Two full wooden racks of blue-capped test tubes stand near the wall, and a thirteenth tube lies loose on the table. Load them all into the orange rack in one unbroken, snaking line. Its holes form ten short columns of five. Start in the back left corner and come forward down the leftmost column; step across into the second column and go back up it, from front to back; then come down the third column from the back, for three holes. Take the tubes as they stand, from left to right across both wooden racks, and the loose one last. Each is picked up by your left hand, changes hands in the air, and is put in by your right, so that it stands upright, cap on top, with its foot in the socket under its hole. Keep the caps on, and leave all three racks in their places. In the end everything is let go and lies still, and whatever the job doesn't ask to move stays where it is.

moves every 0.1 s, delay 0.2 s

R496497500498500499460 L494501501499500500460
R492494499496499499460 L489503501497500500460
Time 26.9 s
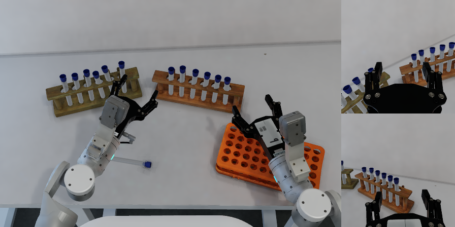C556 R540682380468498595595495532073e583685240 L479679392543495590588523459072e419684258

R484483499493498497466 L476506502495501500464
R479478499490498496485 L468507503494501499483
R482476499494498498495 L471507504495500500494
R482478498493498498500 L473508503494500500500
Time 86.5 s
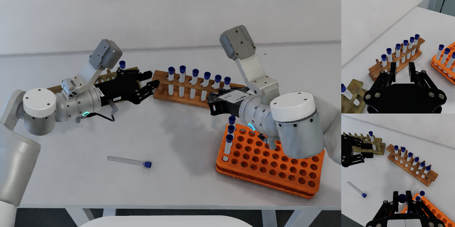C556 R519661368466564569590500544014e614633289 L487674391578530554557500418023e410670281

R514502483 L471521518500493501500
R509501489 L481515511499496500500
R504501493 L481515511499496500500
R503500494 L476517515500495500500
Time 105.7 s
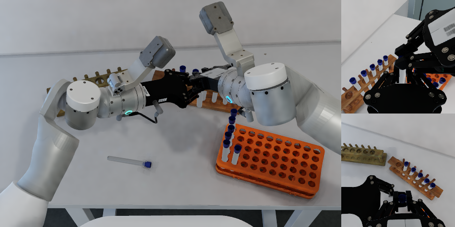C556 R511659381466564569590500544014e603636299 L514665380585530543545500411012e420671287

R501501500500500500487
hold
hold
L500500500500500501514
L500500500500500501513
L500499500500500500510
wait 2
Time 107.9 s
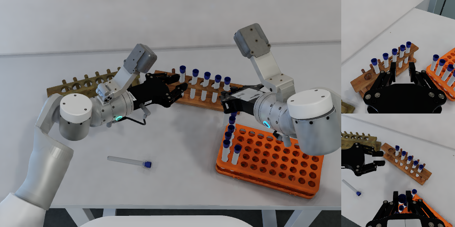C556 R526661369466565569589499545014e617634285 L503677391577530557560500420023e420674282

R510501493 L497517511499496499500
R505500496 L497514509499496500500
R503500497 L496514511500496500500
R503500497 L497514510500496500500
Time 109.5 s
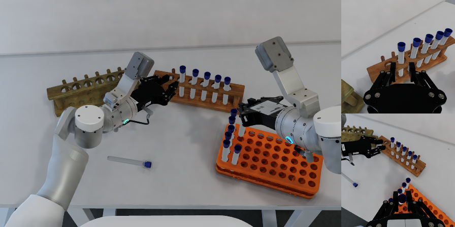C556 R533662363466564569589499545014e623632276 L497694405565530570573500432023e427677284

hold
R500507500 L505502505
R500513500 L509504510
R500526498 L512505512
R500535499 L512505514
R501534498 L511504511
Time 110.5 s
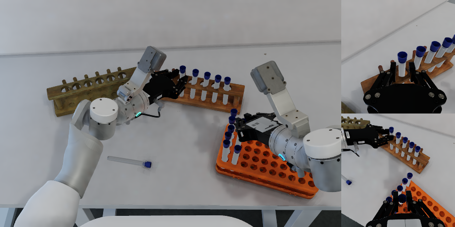C556 R533677364466564569589499545014e623636274 L504697413565530570573500432023e434674290

R500527498 L500500500500500500489
R500524498 L500500500500500500490
R500519499 L499494498500500500490
R500516499 L497488496
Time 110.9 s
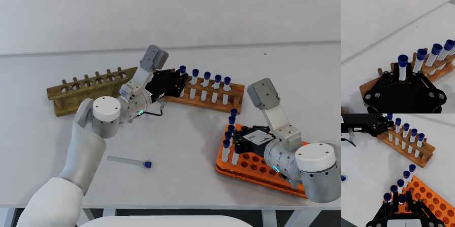C556 R533688363467565569590499544014e622640273 L505697414565529570573500432012e435673291

R500509500500500500514 L497476498
R500504500500500499506 L499468500
L501473501
R500496500 L500472502
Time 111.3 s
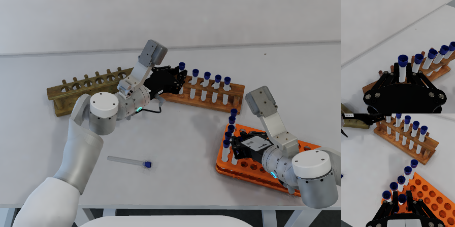C556 R533693363466565569590499544019e622641273 L504691412565530570573499432012e434673291

R501490500 L500469502
R500489501e500501498 L500468503
R497476503500500500506e499501502 L501466499
R493463503500500501506 L501461496500501500490
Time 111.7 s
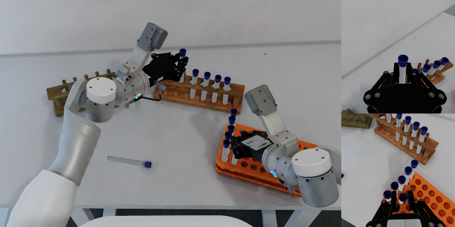C556 R533691363467565568590499544020e622641273 L505679413565530570573499432012e433671293

R487457509 L505466487502505499490
R483464511 L506481478502508499490
R481467511 L506494474500508499490
R489479508 L503498484500505500490
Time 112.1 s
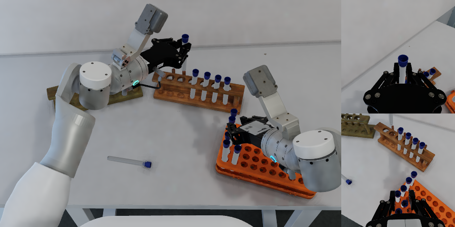C556 R529679365467565568590500544025e620640276 L507666409569528567570499428012e431669294

R489478509 L505501480501506499490
R486474509 L509501470501509499490
R483467511 L509503466501510499490
R489478508 L505502478500507499490
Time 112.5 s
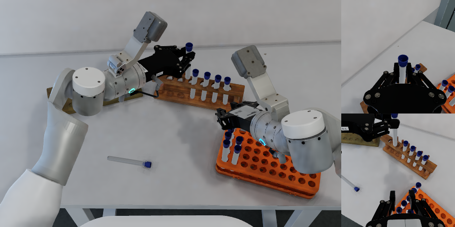C556 R524669368466565568590500544025e616640284 L509665400576526560562499422012e427671291

R491482507 L504503482500505500490
R492484507 L505501481501506500490
R491482507 L505501481500506499490
R493486505 L503502485500504499490
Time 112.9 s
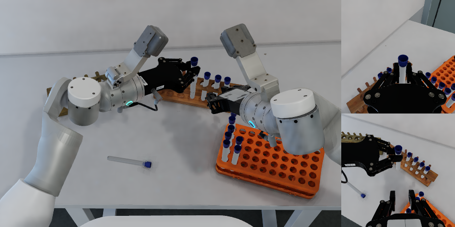C556 R519661370466565568590500544025e611638290 L512665390582525552554500416012e424672288

R494488504 L503501488500504500490
R496491504 L503501490500503500490
R498494503 L502500494
R498495502 L502501494500502500490
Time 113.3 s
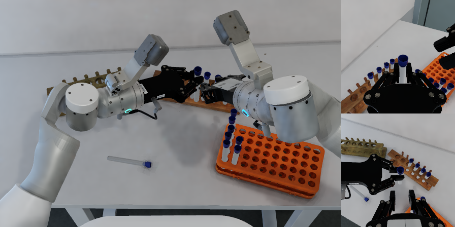C556 R516656372466565568590500545025e608637294 L513665385585524547548499412012e422673286

R497494503500500501500 L501501493
R497492503 L501501493500502500490
R497492503e499489505 L502501492500503499490
R498494502e500489504 L501501495
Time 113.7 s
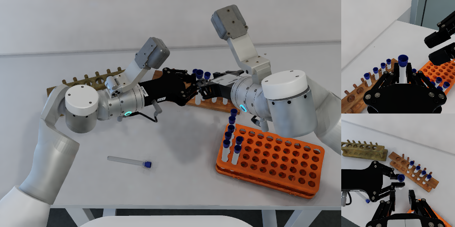C556 R515654373466564568590501545025e607636295 L514665382586524545546500411012e421673285

R500498502 L500502498
L500501499
L500502499
L500502499
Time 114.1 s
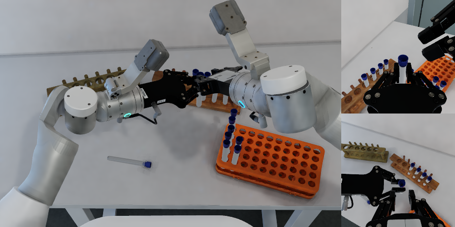C556 R514652373465564568589501545025e607634296 L514665381587523543544499410012e421673285

hold
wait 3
R498505504
R495510508
R494515511
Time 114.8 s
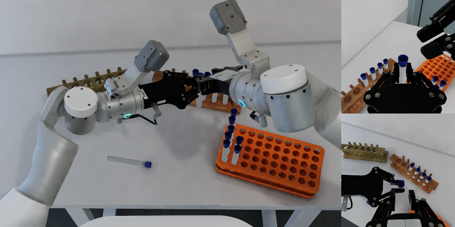C556 R514652374466564569590501545025e607634296 L514665381587523543544499410012e421673285

R493517513
R494516512
R494513510
R497508505500500500475
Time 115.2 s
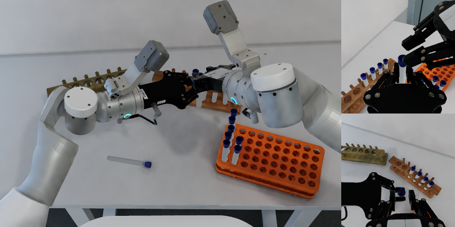C556 R512657379465564569589500545025e604635298 L514665381587523543544499410012e421673285

R499504501500500500475
R500502499500500500487
R500501499500500500487
R500501499499500499487
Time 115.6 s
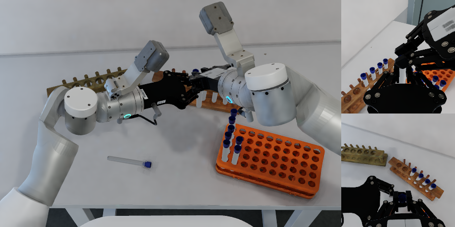C556 R510659381465564569590501545014e602636299 L514665381587523543544499410012e421673285

hold
hold
L500499501500500501514
L500499501500500501513
L500499500500500500510
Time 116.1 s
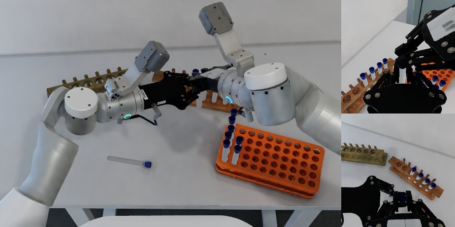C556 R510659381466564568590500544014e602636299 L514665380587524542544499410012e421673285

hold
hold
hold
hold
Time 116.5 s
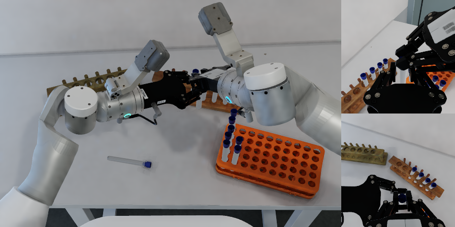C556 R510659381466565568589500545014e602636299 L514665381587524543544499410023e420673285

L496499498
L491498496
R506501497 L486499495500499501500
R512502494 L483501495
R522503489 L488508503500497500500
R529503484 L493515512500495501500
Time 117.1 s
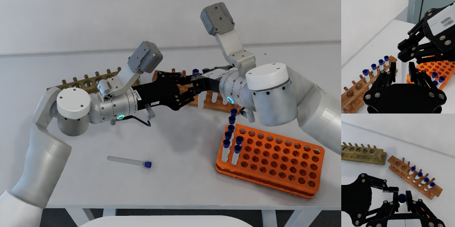C556 R512659380466565568590500544014e604636298 L510665379587524543545499410023e418673283

R529503485501500500490 L497517512499496501500
R528504485 L498521516499495500500
R530504484 L498527521499493501500
R529503485 L499527519498493501500
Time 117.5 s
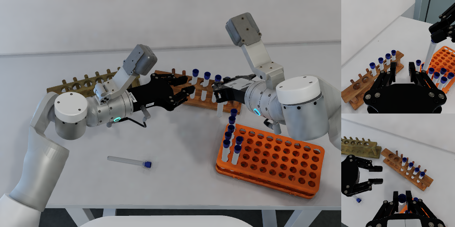C556 R523660375466564569589500545014e613635289 L507670384584525548550500413023e418674282

R520502489500500499490 L499525519499493501500
R512502493 L498527521499493501500
R508501495 L498526519498494501500
R505501496 L500516511499496500500
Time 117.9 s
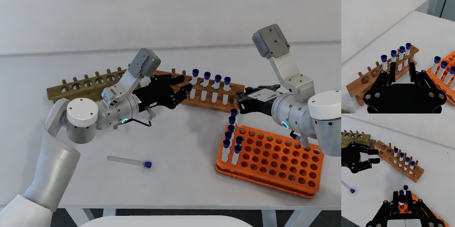C556 R533662370467565569590499544014e621633280 L506680393578527557559500419023e422675282

R502500498 L500510510500497500500
L500512510500497501500
L499512510499497501500
L500509508
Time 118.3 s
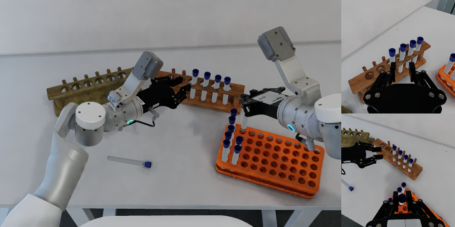C556 R534662369467565569590499545014e622633278 L505687398574528562564500423023e426676283

L500507507500498500500
L500506506
L501503503
L500503503500499500500
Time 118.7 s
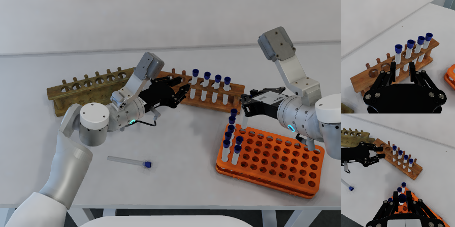C556 R535662369467565569589499545014e622633278 L505691401571529564567499425023e428676284

L501503504500498500500
L500505505
L500505504
L500502502
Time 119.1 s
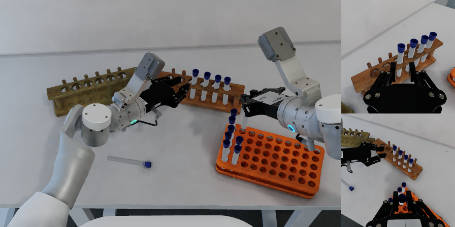C556 R534662368466565569589499545014e622633278 L505693403570529565568499427023e429676285

hold
L502499500
L502499500
hold
hold
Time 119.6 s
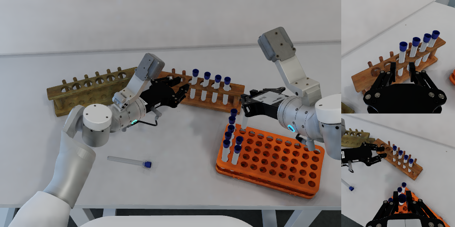C556 R534662368466565569589499545014e622633278 L504694403570529565568499427023e429676285

hold
R500507500 L505502504
R500514500501500501490 L509504509
R500527499 L512504512
R500536498 L513504513
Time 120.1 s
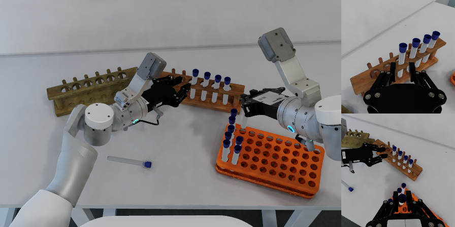C556 R534663369466564569589499545014e622633277 L506694404570529565568499427023e431676286

R500533498 L511504511
R501532499 L510504509
R500533500 L509504509
R500534498 L505502507500499500477
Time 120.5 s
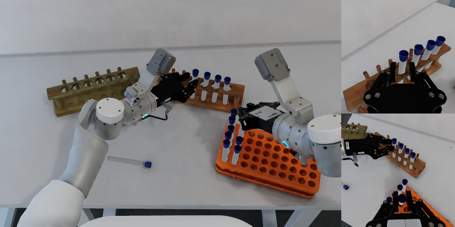C556 R534674369466563570589499545014e622636275 L510696409570529565568499427023e436674290

R500531498 L500500504500499500477
R500527499 L499500502500500500489
R500524499 L499500501500500500490
R500519499 L498494499500500500490
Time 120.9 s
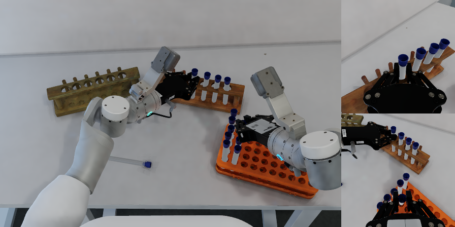C556 R534686369466563570589499545014e622639274 L512697411570529565569499427012e438672292

R501516499 L497488497
R501510499499501500514e498507498 L498476498
R501504500499501500506e498506498 L499468500
L499475502
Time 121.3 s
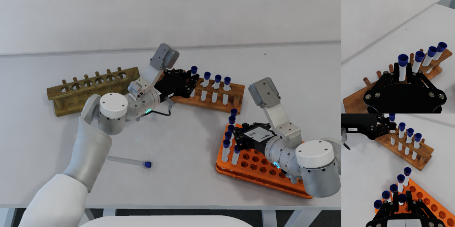C556 R534693368466563569589499545015e621641274 L512694410570530565568499427012e437672292

R500495501 L499474503
R500491500 L499470501
R500490501 L500470502
R497476502500500500506 L500467501
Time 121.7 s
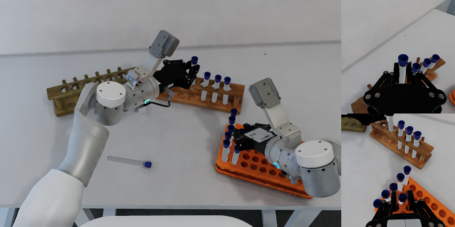C556 R534692368466564569590500544020e621642273 L512683410570530565568499427012e436671294

R494462503500500500506 L500460499
R486457506 L501464490502503499490
R481464506 L500480481502506499490
R479467505 L499491478501506500490
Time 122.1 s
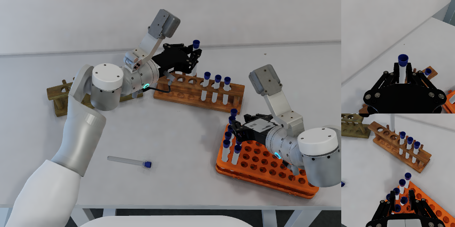C556 R533682368466565568590500544025e620641276 L513669409571529564568499426012e434669295

R487478505 L499495487
R488478505 L500499481500505499490
R485474505 L501501470500508499490
R481468507 L500502468501508499490
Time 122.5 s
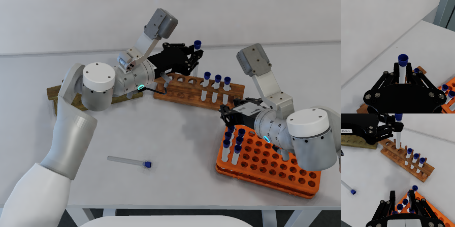C556 R526671370466564569590500544025e616640282 L513665402576528559562500421012e430669294

R488479505e487501515 L500502479500505499490
R490482504e489500512 L500502483500504499490
R490484504 L501500482501505499490
R490483505 L500501483500504500490
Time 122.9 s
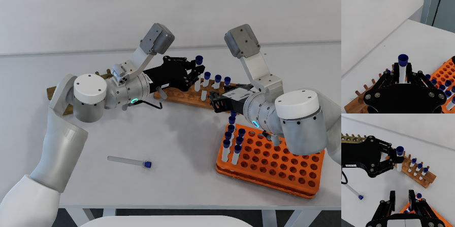C556 R520662371466564569590500544025e612640289 L514665391582526551553499415012e425671289

R493486504 L499501486500503500490
R494489502 L500501488500503500490
R495491502 L500501491500503500490
R497494502 L500500495
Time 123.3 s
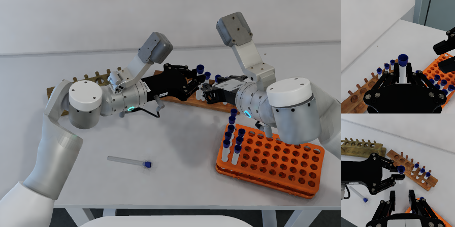C556 R517656372466564569590500544025e608639293 L514665385585525547548500412012e423672287

R498494502e499490505 L500501495
R497494502e499488505 L500501493500501499490
R497493503 L500501493500502499490
R497494502 L499501493
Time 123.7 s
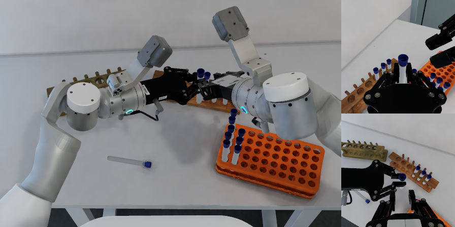C556 R515654373465564569590500545025e607637295 L515665383586525545546500411012e422672286

R498496502 L499500495
R499498501 L499501498
hold
hold
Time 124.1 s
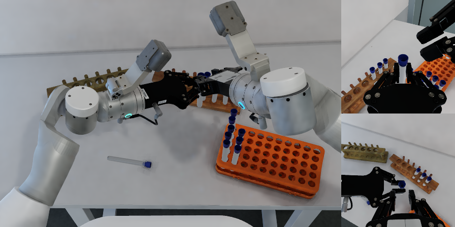C556 R514652373466564569590500544025e607635296 L515665380587525543545500410012e421673285

hold
R499505505 L500500500
R497510509 L501500500
R495514511
R493517513
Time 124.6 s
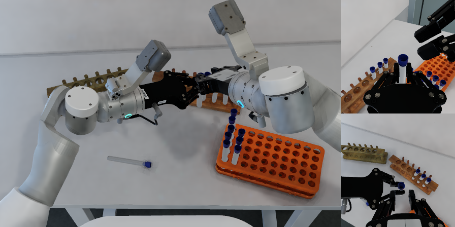C556 R514652375466563569590500544025e606635297 L514665380587525543545500411012e421673285

R494515512
R495513509
R497507505499500500475
R499504501498500500475
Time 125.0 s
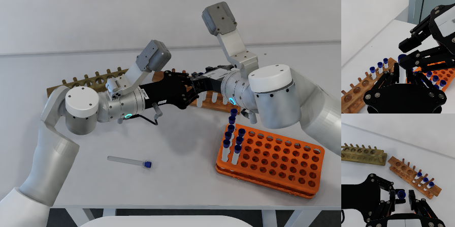C556 R511658380466563569590500544025e603637298 L515665380587525543545500411012e421673285

R500501500499500500487
R500500500500500500487
R499500500500500500487
hold
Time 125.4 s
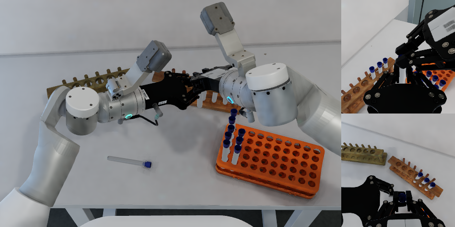C556 R511659381466564568590500544014e602637299 L515665380587525543545499411012e421673285

hold
L500499500500500500514
L500499500500500500513
L500499500500500500510
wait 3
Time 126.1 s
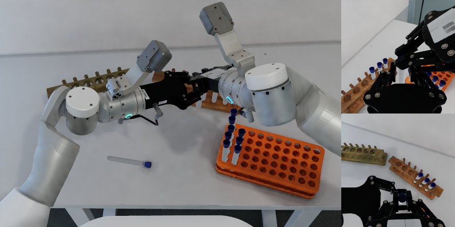C556 R511659381466564568590500544014e602637299 L515665380587525543545499411023e421673285

hold
L495499497
L491498495
R507501499 L486501495
R513501497 L484503495
R525502494 L489510503499499501500
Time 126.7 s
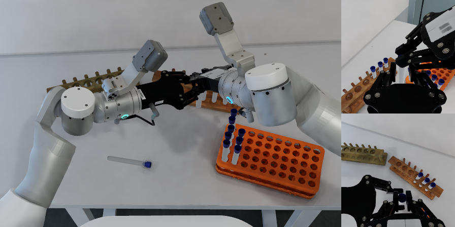C556 R511659381466564568590500544014e603637298 L512664379587524543545500411023e419673284

R532504491 L496517511
R531504492 L500517512
R529504491 L501521516499498501500
R531503491 L502526521
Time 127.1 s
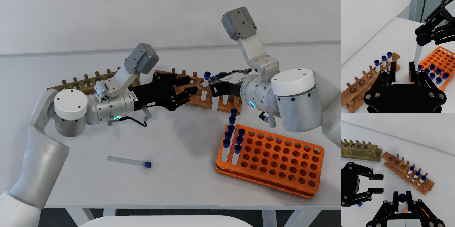C556 R521660378466564568590501544014e611636291 L509668381586525544546499411023e418673283

R531504492501500499490 L502527520499498501500
R521503494 L502527520499498502500
R513502495 L502528521499498502500
R509501497 L502526520
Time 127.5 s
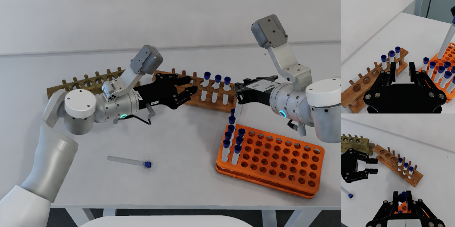C556 R533661375466564569590500545014e619635282 L509677389585527546548500412023e422673286

R506501498 L502516512
R502500499 L502513510499499500500
L501514510499498501500
L501514509
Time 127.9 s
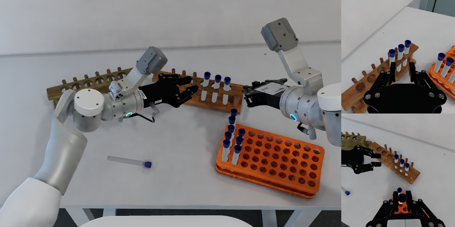C556 R536662374466564569590500544014e621634279 L510685396583528548550500413023e426672290

L501510508
L501509507
L501509505
L501506502
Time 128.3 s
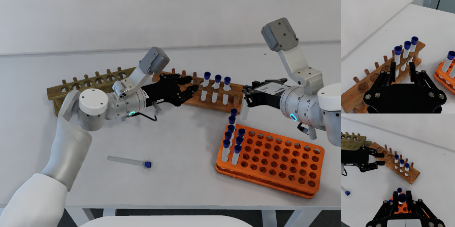C556 R536662374466564569590500544014e621634279 L510690400582529549551499414023e429671292

L501505502
Re501495501 L501506504500499501500
Re501494501 L500507504
L500506503
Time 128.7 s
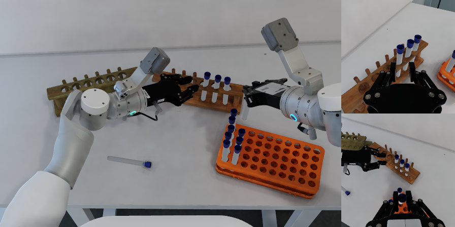C556 R536662374466564569590500545014e621634279 L511692401582529549552499414023e430670293

L500504502
L501502500
hold
hold
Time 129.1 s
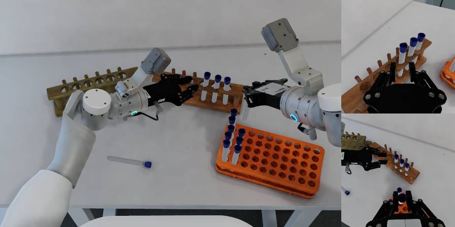C556 R536662374466564569590499545014e621633279 L511693403582529550552500415023e431670293

hold
hold
hold
hold
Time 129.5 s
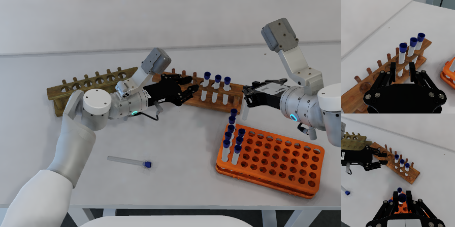C556 R536662374466564569590499545014e621632279 L511693403582529550552500415023e432670294

R500507499 L505503503
R500514499500500499490 L510505507
R501527499 L515504509
R500535499 L516504510
R501534498 L513503509
R501533498 L511503508
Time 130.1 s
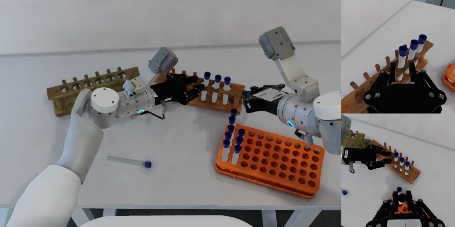C556 R536668374466563570589498545014e621634278 L515696405582530549552500414023e436668296

R501534500 L510503508
R501535499 L506502506500500500477
R501532498 L500500504500500500477
R500527498 L498500502500500500489
